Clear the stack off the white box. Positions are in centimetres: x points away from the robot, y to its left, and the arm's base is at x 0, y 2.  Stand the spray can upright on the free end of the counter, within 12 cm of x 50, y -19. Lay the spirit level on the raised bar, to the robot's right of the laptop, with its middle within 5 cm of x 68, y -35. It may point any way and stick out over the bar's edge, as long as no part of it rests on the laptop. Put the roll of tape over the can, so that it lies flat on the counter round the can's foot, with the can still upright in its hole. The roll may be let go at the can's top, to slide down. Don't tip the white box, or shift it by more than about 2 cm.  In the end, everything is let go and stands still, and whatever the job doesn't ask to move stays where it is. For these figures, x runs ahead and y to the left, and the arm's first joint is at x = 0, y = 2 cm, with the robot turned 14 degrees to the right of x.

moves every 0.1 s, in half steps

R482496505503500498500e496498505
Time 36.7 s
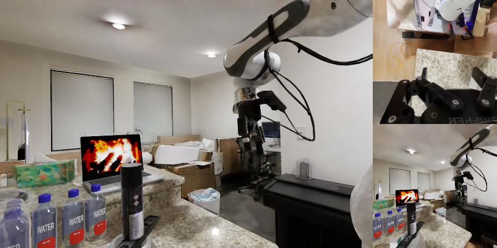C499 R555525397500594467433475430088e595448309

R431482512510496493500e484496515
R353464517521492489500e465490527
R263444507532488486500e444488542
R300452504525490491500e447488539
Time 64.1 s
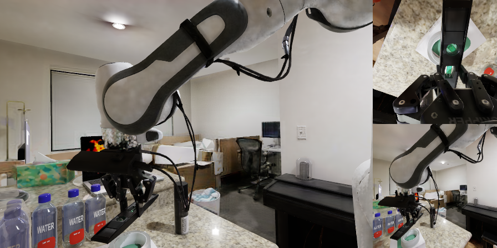C499 R466552368503598519404498526039e569447317

R513450484495498496490
R513480484493498497490
R511494483492498495490
R509498485492498495490
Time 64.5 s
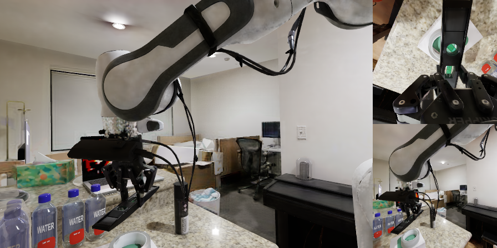C499 R467548368504598519404498527039e571446315

R509496485493498497490
R506496487494498499490
R503494491
R502494496
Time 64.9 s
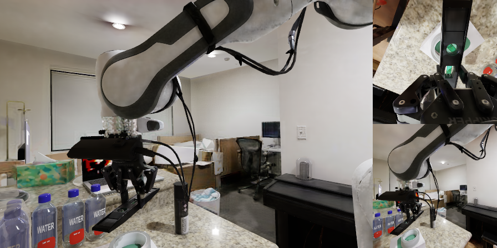C499 R467548366505598517403500526039e571446315

R503494501
R503496501
hold
hold
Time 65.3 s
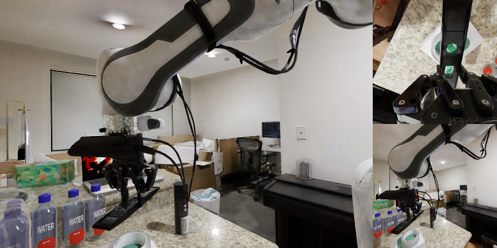C499 R467547366504599517403500526039e572446315

hold
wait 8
R504490528500496500490
R507476555500494500490
R506476553500494500490
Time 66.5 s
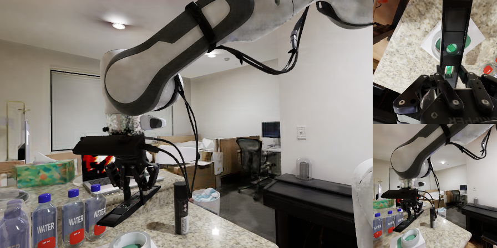C499 R468546369504599516403500524039e572446315

R505478570500490500490
R503484582502486499490
R503488596502484499490
R498494580502488499490
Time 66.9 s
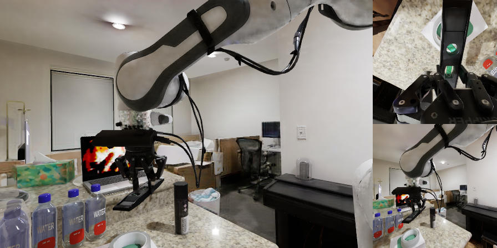C499 R471544379503599516402500519039e572446317

R494498585502486499490
R489502593503482501490
R488502606503478501490
R485502591504482499490
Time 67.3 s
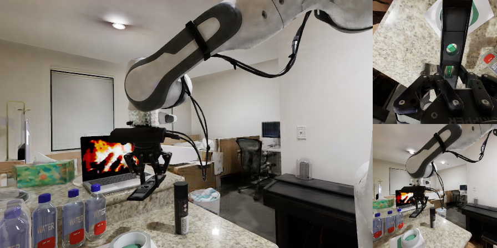C499 R473543390502599515401501511039e571446320

R484504596506482501490
R485504601506478501490
R487504611506476501490
R486504595506480501490
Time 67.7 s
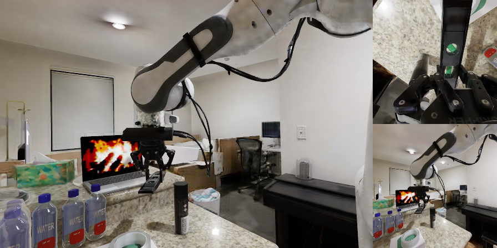C499 R475543401501599515400500502039e568447323

R486504600506480501490
R486504602506476501490
R485504612506474501490
R486504595503480501490
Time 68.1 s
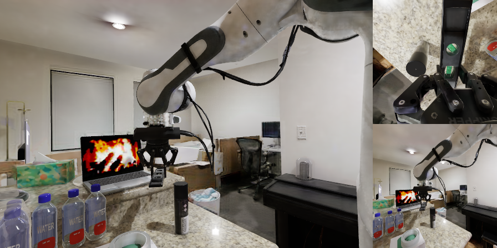C499 R476543413499599516400501491039e565448328

R485506598503478501490
R482506600502476503490
R484506611502474503490
R483506595502480503490
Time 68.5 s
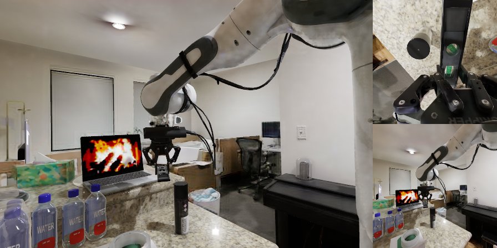C499 R477543425498599515402501480039e562449333

R485506598502478503490
R483506602504476502490
R485506612504474502490
R484506596504480502490
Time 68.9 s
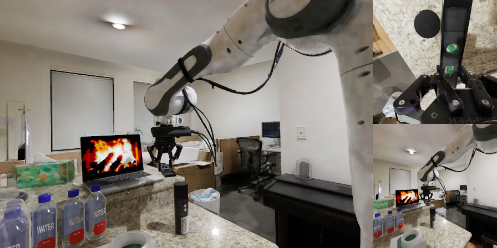C499 R478543436496599515405501469039e559451338

R486508600502480503490
R487510604501478502490
R489508615501476502490
R489508596501482502490
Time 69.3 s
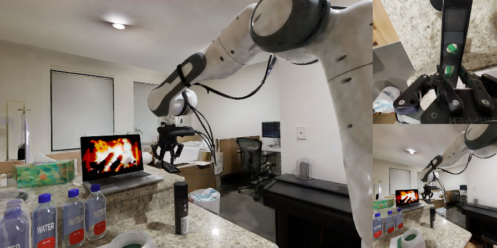C499 R479543449493599515409500460039e556454345

R492510598500482500490
R492512598499480498490
R495510609499478498490
R494510593499484498490
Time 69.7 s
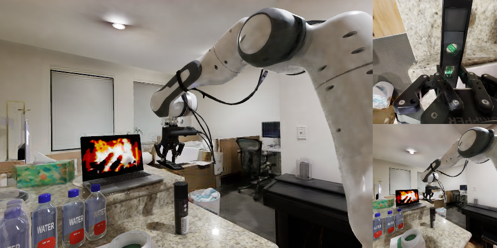C499 R480543460491599515413500451039e553458352

R494518597500484500490
R495524601500484500490
R497528609500482500490
R496524593499486498490
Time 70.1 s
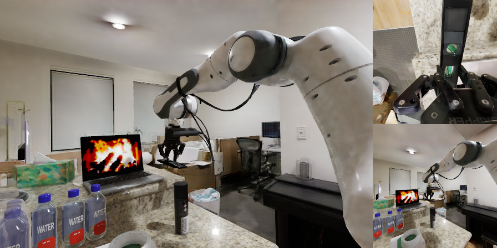C499 R481545472490598515417500444039e550464360

R495540591499488498490
R493552588498488501490
R493560588498488501490
R494554575498490501490
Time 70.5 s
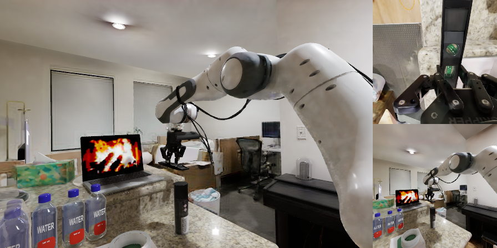C499 R482550481490599514421501439039e548471368

R493556559498494501490
R491554542
R490552528
R489546524
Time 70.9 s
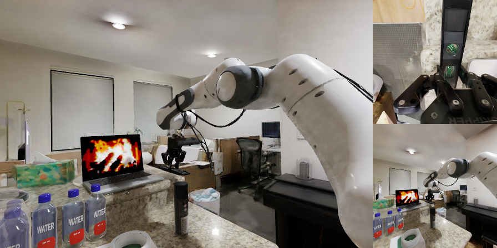C499 R482557485491599512422501438039e546476372

R490540525
R490532525
R490528528503500505490
R490528528505500504490
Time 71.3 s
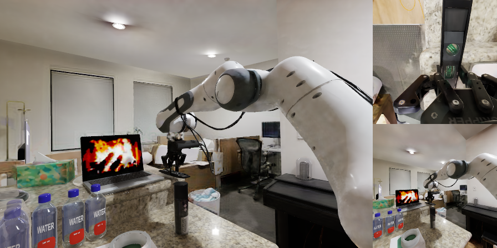C499 R482560485492599511422500438039e545477373

R491530527505500504490
R490534525505500504490
R492532524505500504490
R491526523503500505490
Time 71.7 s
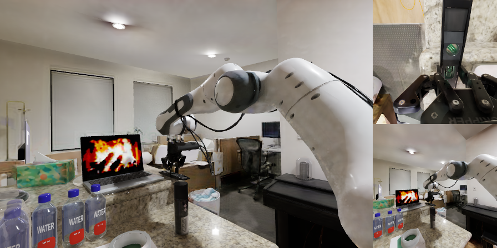C499 R482563486492599511422500438039e545478374

R493520522503500505490
R493516522503500505490
R493514522505500504490
R493514522505500504490
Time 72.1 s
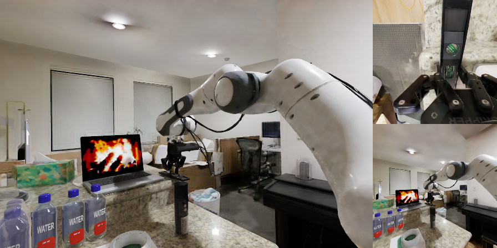C499 R482563486491599512422500438039e545479374

R495514518
R497512514
R498508508
R499508506
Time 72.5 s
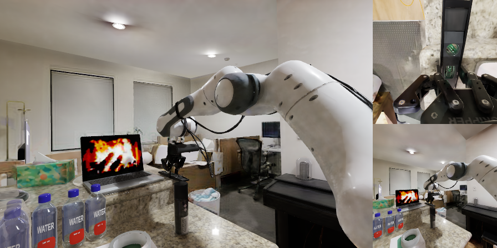C499 R481564488489599513422500438039e545479375

R499508503
R501508502
R501508502
R502508499
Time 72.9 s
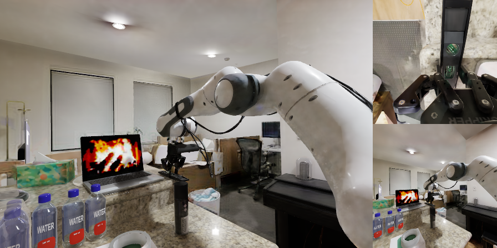C499 R481564488489598513422500438039e545480375

R502508499499500498514
R502508499499500498514
R502508499499500498514
R502504499500500500507
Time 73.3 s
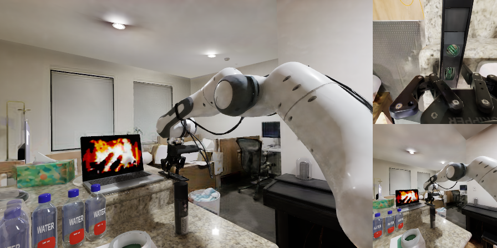C499 R481565488489599513422500438053e545480375

hold
R504498499
R504498499
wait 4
R501466497
R499434496
R495400470
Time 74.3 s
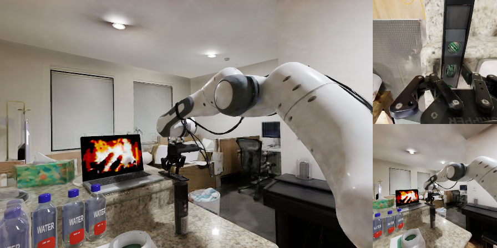C499 R481563489488598514422500438053e545480375

R492374441498500497500
R491386410495500496500
R490410390494502494500
R492440378493502493500
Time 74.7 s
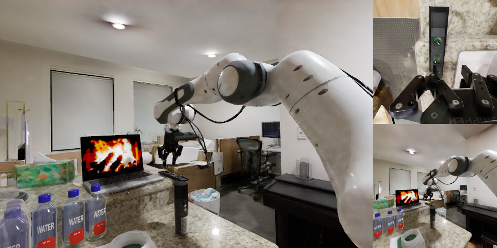C499 R477548482488598515423500436053e547473369

R504468400493504493500
R507482397494504494500
R508486395492506495500
R504486385494506494500
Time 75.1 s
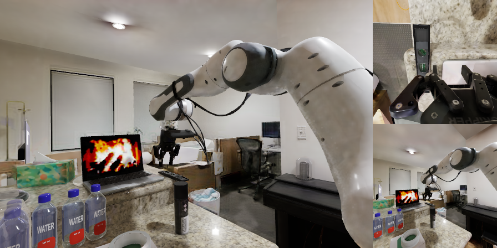C499 R475547470490599512423500436053e548467363

R504484407496506498500
R501482403498506497500
R502484401499506498500
R501486392498506497500
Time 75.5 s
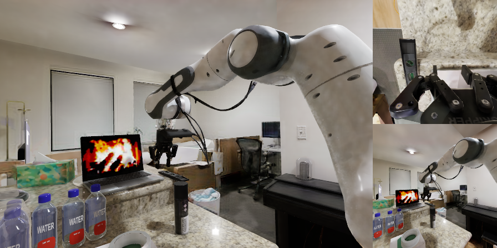C499 R473546458492599509423499436053e549462356

R505486413
R503486410
R504486407
R501488396499506498500
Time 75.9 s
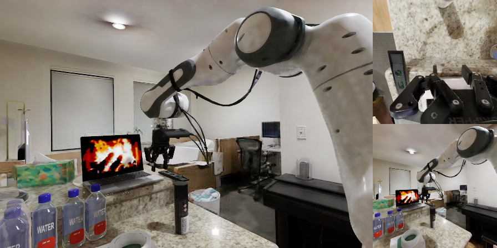C499 R470546447493599508423499436053e551458350

R504486414
R502484412
R503486410499506498500
R501488399499506498500
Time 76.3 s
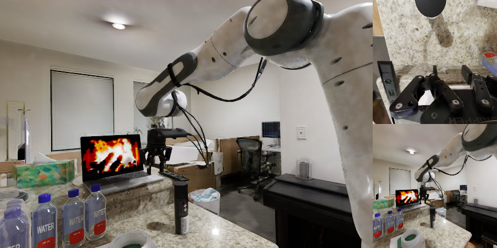C499 R468546435494600506423499436053e553455345

R504488418
R505486416501506497500
R504486411501506497500
R502486401499506498500
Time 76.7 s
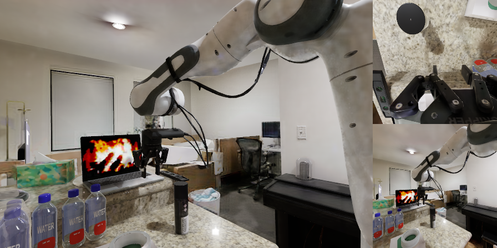C499 R466546423495600505424500436053e555453340

R505486420499506498500
R506486417499506498500
R507486412499506498500
R504488400498506497500
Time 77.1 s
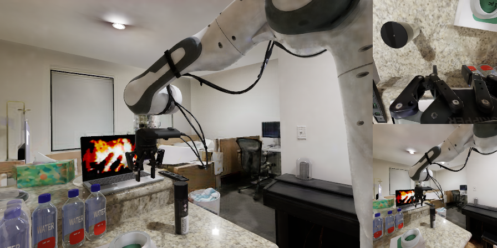C499 R463546412496600504424500435053e557451336

R507488419499506498500
R506486415499506498500
R508486414498508497500
R505486401498508497500
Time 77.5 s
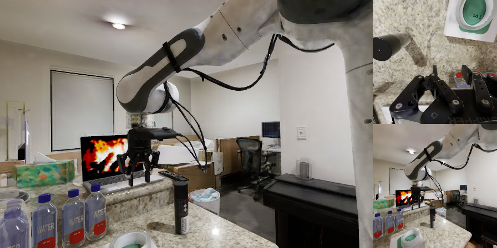C499 R461546401497600504424500435053e559450332

R510486420498506497500
R511486414498506497500
R511486411496506498500
R509488401495508496500
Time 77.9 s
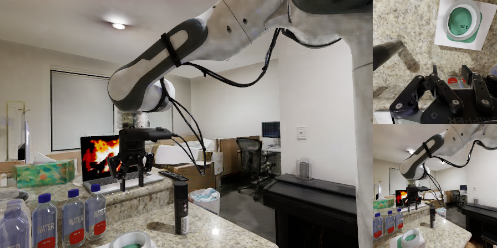C499 R458546390497600503424500435053e560449328

R511486419495508496500
R511490414495508496500
R510494410495508496500
R509498396493508497500
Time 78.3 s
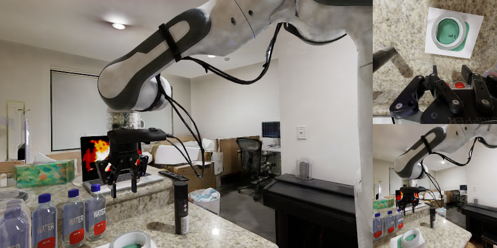C499 R456547379499600503424501435053e561448325

R512496416493508497500
R512506420493508497500
R512516427494508499500
R512522430494508499500
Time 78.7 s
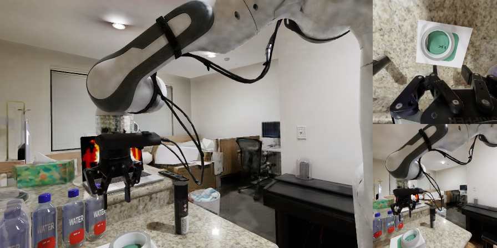C499 R455550369501600502424502435053e561448323

R508522435496508501500
R507512452497508502500
R506512465497508502500
R508514476497508502500
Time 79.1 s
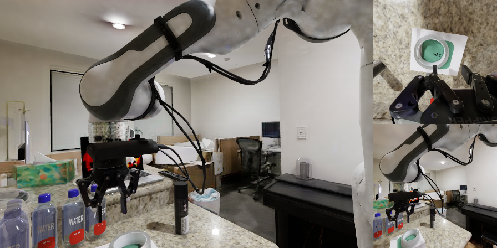C499 R455553363502600502424502435053e561448323

R507516481497508502500
R505516482497508502500
R502516482497508502500
R502516482497508502500
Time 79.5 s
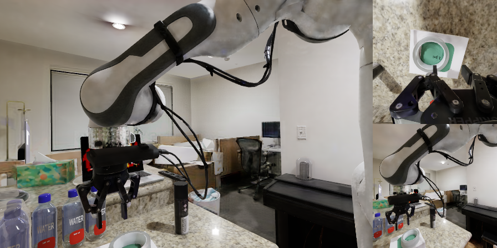C499 R456556362502600501424502435053e561448323

R502516482497506502500
R502514484497506502500
R503508486497508502500
R501502487497508502500
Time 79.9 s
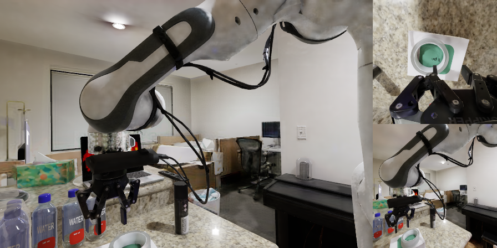C499 R456559361502600501424502435053e560448323

R502498489497508502500
R502496489498508504500
R502496489498508504500
R504496488497508502500
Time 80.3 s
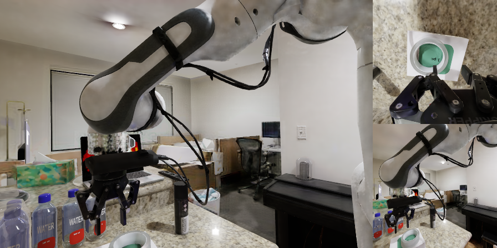C499 R455559361501600501423501436053e560448323

R504494488497506502500
R505492492
R505492497
R507494500
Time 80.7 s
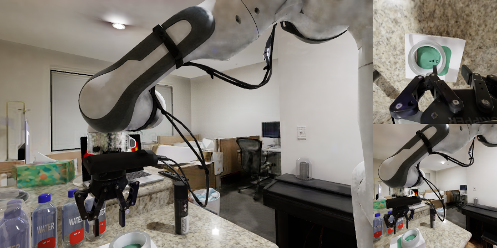C499 R455559359500600499422500438053e560448323

R506496501
R504498499
hold
hold
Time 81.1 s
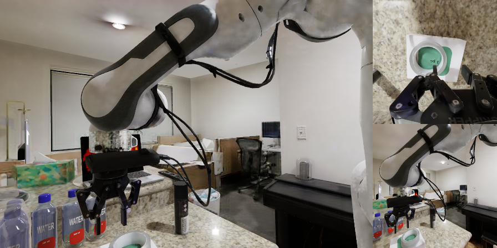C499 R456558359500600500422500438053e561448322

hold
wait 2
R499522503500498500487
R499542503500498500487
R499544503500498500490
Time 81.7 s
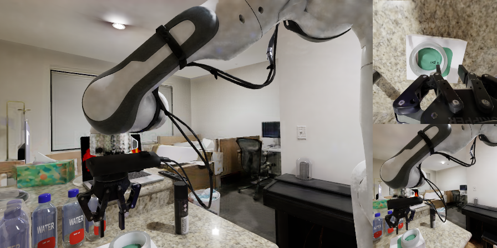C499 R457560359500600500422500438040e561448322

R498550504
R496548505
R494546506
R494542506
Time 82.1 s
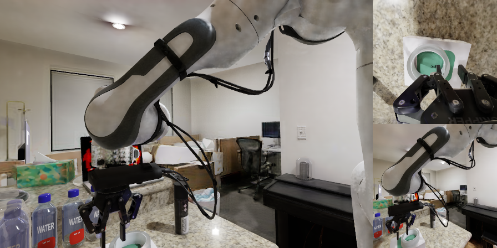C499 R457567359499600499421499438039e559448324

R493532507
R493526507
R493524507
R493524507
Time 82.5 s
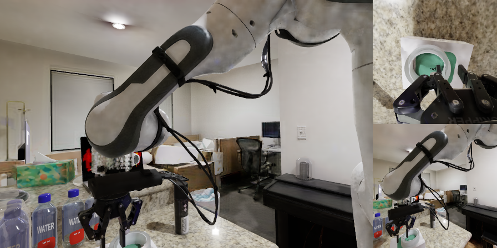C499 R457570359499600499421499438039e558449325

R494526506
R495528508
R495522508
R494518509
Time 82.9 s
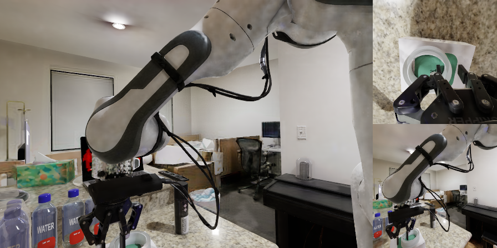C499 R457572359499600498421498438039e557449325

R494512509
R494510509
R494508509
R494508509
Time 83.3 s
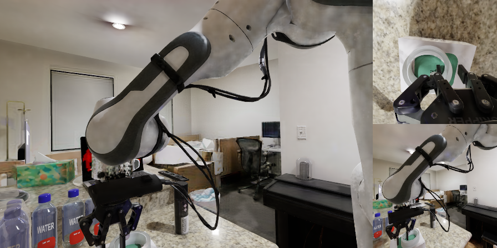C499 R457573359499600499422499438039e556449326

R494508506
R493504504
R495502503
R494498502
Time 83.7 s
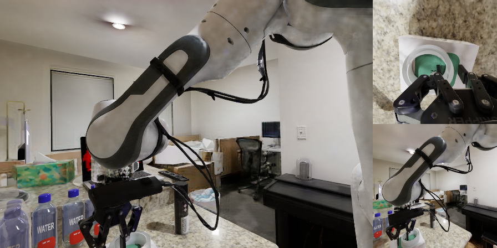C499 R457574360500600500422500437039e555450326

R494496502
R496496501
hold
hold
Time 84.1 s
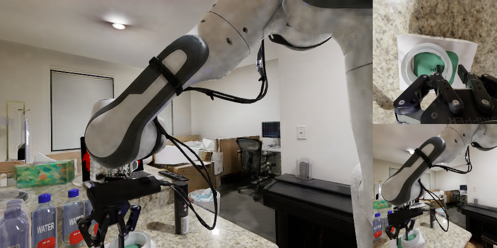C499 R456573360499600500422500437039e555450326

hold
hold
R503500501499500498461
R503500501499500498461
R503500501499500498464
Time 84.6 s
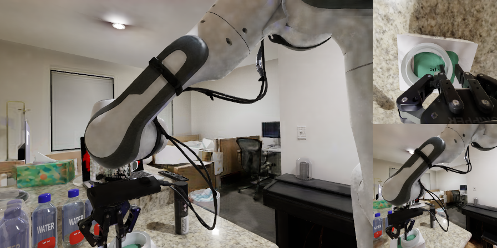C499 R456574360500600500422500437022e555450326

R502500499499500498474
R503498498499500498483
R503498498499500498488
R503498498499500498488
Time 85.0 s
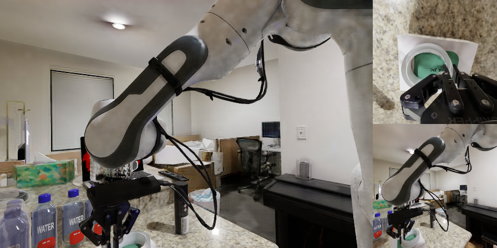C499 R456574360500600500422500437013e555450327

R502498499500500500488
hold
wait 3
R500470500
R500440500
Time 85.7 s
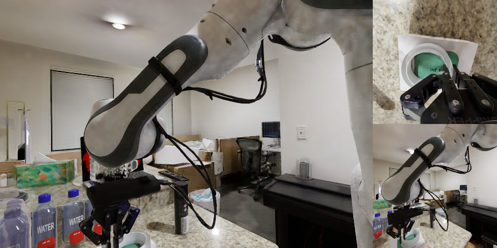C499 R456573360500600500422500437013e556450326

R505398504
R510364508
R524350525
R536348544
